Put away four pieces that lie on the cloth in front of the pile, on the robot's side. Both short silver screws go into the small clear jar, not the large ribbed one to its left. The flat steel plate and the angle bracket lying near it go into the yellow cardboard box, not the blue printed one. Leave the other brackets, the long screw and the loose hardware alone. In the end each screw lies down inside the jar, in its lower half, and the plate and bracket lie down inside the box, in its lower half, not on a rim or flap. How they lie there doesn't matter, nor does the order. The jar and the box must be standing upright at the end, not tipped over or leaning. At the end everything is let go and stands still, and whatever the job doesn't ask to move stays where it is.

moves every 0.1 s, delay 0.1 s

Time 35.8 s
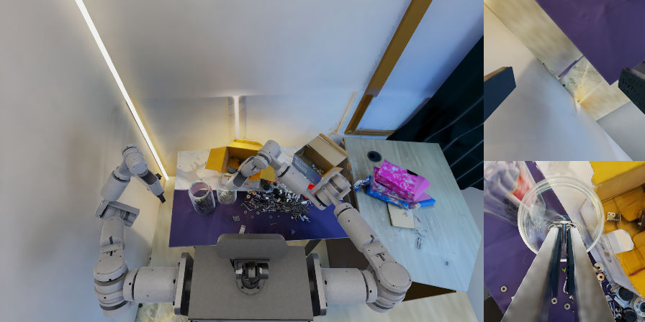C557 R486768399462589526556500583004e574720351 L401769382503600494575494434094e366732348

hold
R497506502
R494513504
R489524506
R485532508
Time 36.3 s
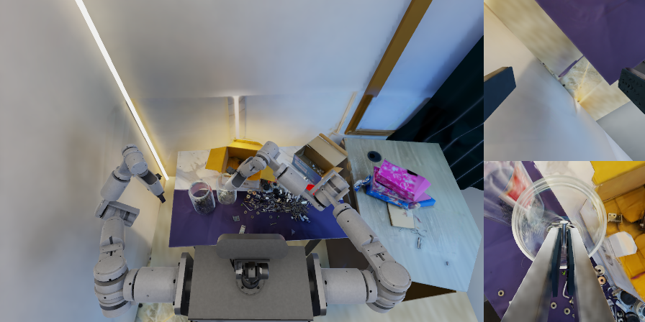C557 R484772400462589526557500582004e572721350 L401769382503600494575494434094e366732348

R484534508
R484534509
R488525506
R492517503
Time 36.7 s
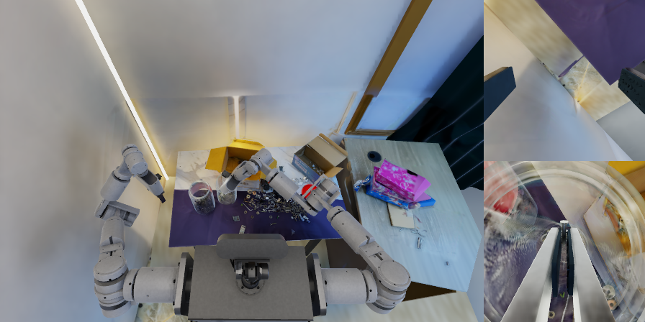C557 R478786404463589526556499583004e565723346 L401769382503600494575494434094e366732348

R496508502500500501514
R498501500500500501508
hold
hold
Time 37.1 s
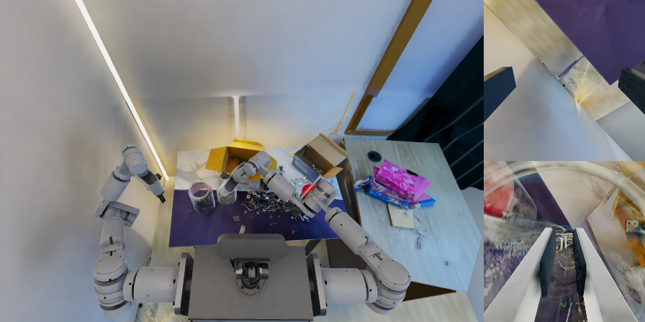C557 R476789405462589526556500583014e563724345 L401769382503600494575494434094e366732348

hold
hold
hold
hold
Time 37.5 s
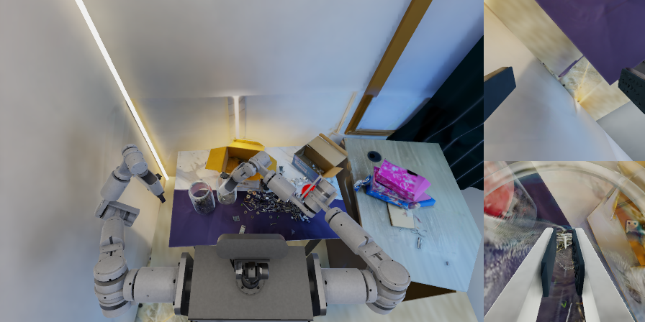C557 R476789405462589526556500583013e564724345 L401769382503600494575494434094e366733348

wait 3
R504492498 L508502497500498500487
R507485496 L517504494500496500487
R512474493 L533507489500492500481e507500505
R516465490 L545510483500488501486e512499507
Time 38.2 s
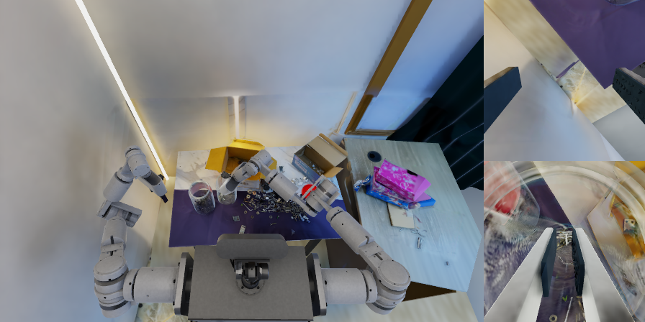C557 R478784403461589526556500583013e566724347 L406769380503600495579495439080e369733349

R519463491 L551512480500488501480
R520464491 L556513480500487500485
R529474493499501498511 L558513481501487500480e486423517
R539484495498501497511 L555513482502486500485e507442518
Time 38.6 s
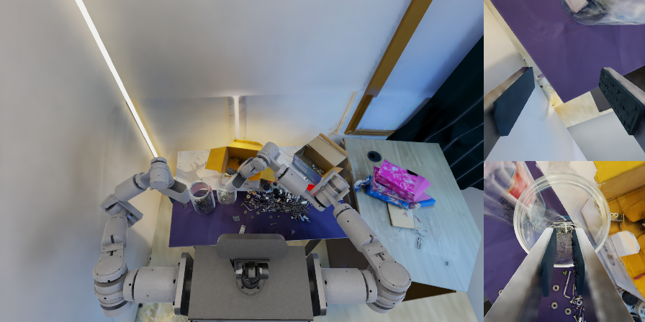C557 R487769399462589526556500583016e576722351 L431775371503600495590495457055e374728354

R551493497498502496516 L554515485502485499480
R560498498498503495512 L559517486502486498485
R563502499498503495516 L558522489503486496493
R562505499498503495512 L557527492502485495500
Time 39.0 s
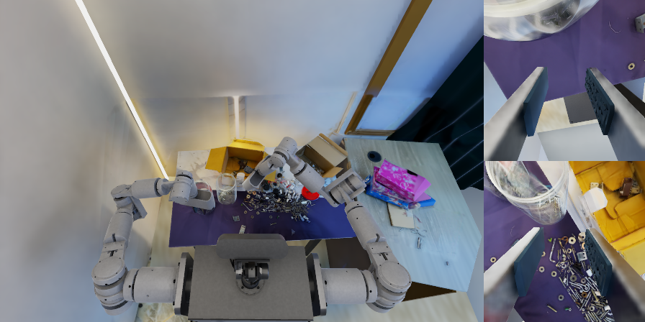C557 R509766397468592524559499581039e591722354 L454782365506600500598494480033e387724359

R563507500498503494516 L554532495500484494500e547554485
R563506500498503494513 L554535499500483492500e541552479
R563506499498504495505 L548536501499483492500
R562507499498504495500 L542534502498485492500
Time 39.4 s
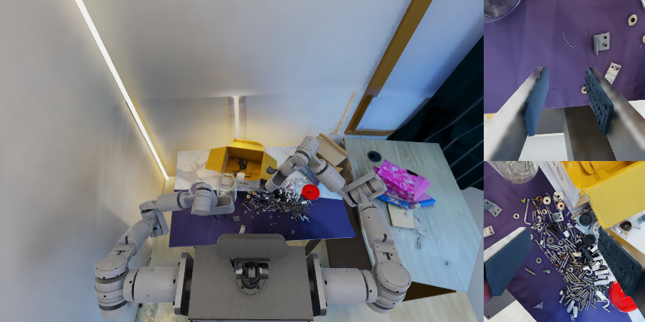C557 R536768396477595523562496578060e609724354 L478796363515599503599485505033e405745353

R557507499498503495500 L530525503499489494500e522533477
R553506499498503495500 L519516502499493496500e522530477
R538504499499502497500 L509508499499497498500
R525502499500501498500 L502502499
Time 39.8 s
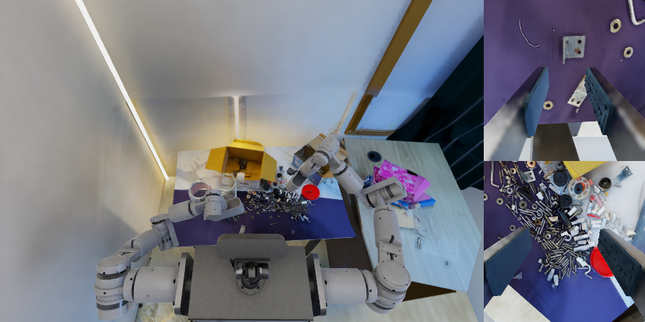C557 R560771395485597521566494575060e624724352 L489806364522597504595477520033e413757345

R512501500 Le508507493
R503500500 Le508507493
hold
hold
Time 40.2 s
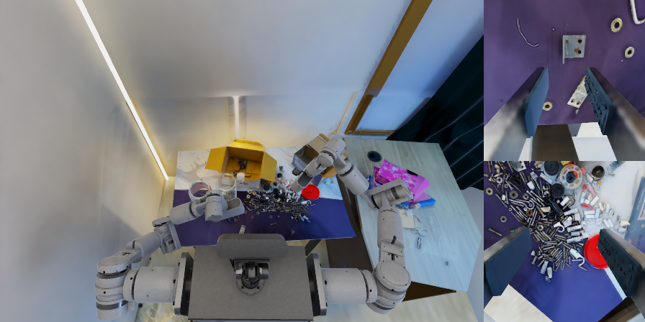C557 R564771395486597521566493575060e628724350 L489806364522597504595477520033e415759343

hold
hold
hold
hold
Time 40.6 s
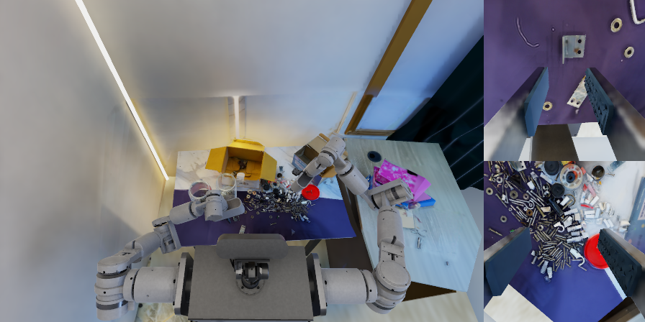C557 R564771395486597521566493575060e628724350 L489806364522597504595477520033e415759343

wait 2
L500504505
L500507509
L499511512e507508492
L499514513e508510489
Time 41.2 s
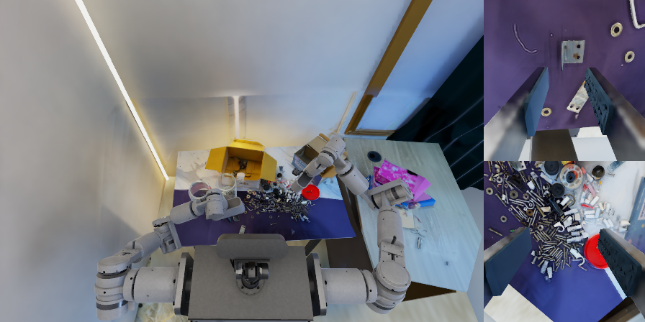C557 R564771395486597521566493575060e628724350 L489808367523597504595477519033e415760342

L500515507
L500514503
L500507501500500500468
L500502500500500500468e505504496
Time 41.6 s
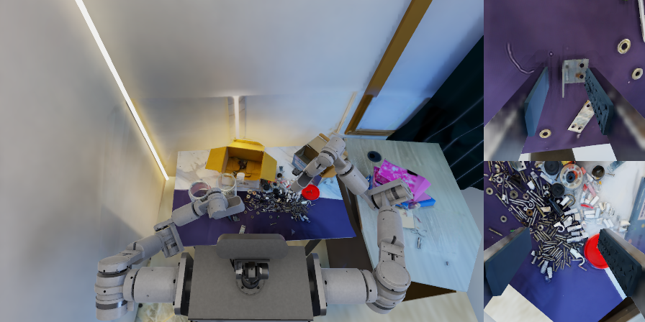C557 R564771395486597521566493575060e628724350 L490813370523597504595477520027e416763339

L500500500500500500480e505503496
L500500500500500500493
hold
hold
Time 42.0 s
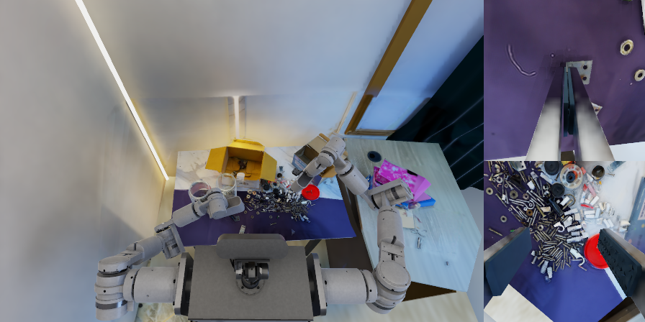C557 R564771395486597521566493575060e628724350 L489814370523597504595477520000e417763338

hold
hold
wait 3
L501492500
L501484500
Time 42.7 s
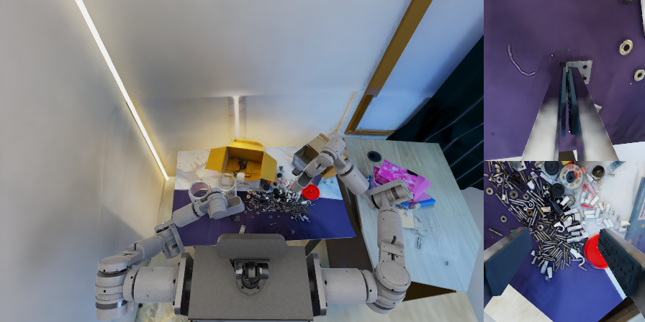C557 R564771395486597521566493575060e628724350 L489814370522597504595477520002e417763338

L504470503503501501500
L508459506506503501500
L514458516508506500500e519480513
L516461525510507501500e519476515
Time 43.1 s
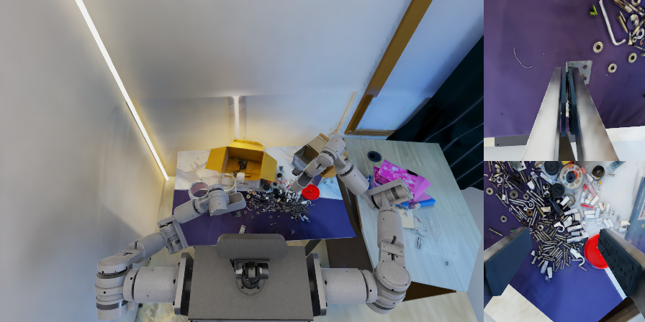C557 R564771395486597521566493575060e628724350 L492800372522597509596477515002e422757343

L517466535510508501500
L518471543510510501500
L515475548510510501500
L512477550510510501500
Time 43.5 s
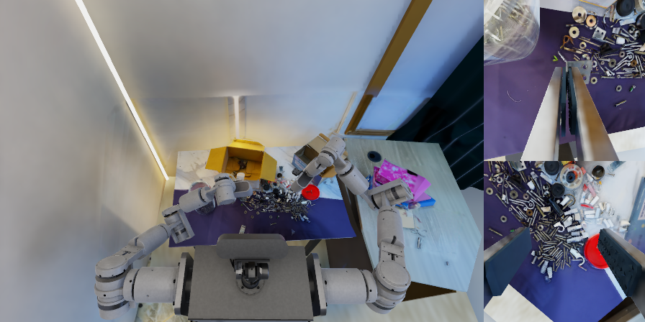C557 R564771395486597521566493575060e628724350 L499786388522595521597478497002e428745350

L507481552510510500500
L504484554509510500500
L499488555509509501500
L497491554509509500500
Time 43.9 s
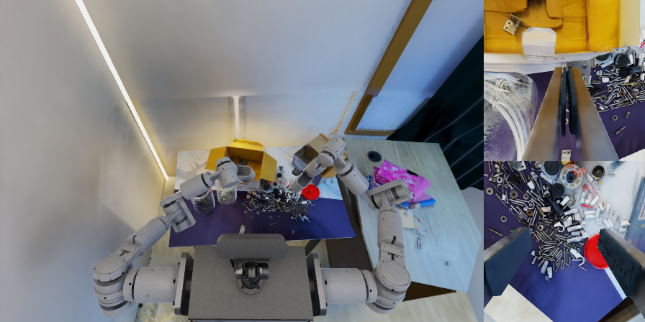C557 R564771395486597521566493575060e628724350 L503779411526592530595480478002e428733355

L497498547508507500500
L496505540506505500500
L499511525503504500500
L501514512
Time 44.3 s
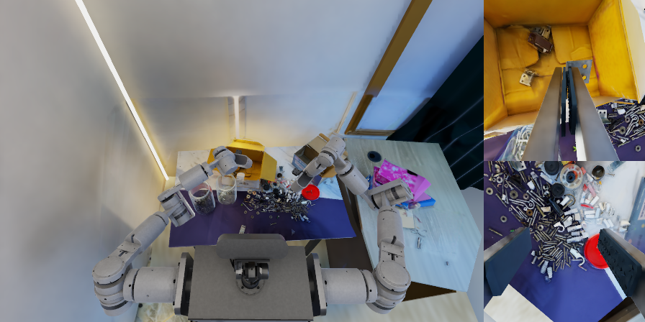C557 R564771395486597521566493575060e628724350 L501780430529588537593483466002e427727358

L502508504
L501502501
hold
hold
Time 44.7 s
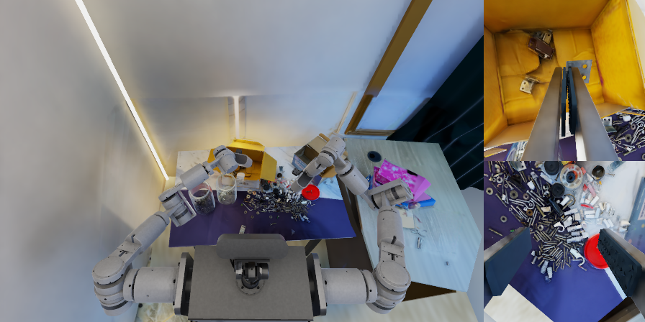C557 R564771395486597521566493575060e628724350 L502782432530588537592483465002e428726358

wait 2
L501506501
L501513502
L503525503
L505533505
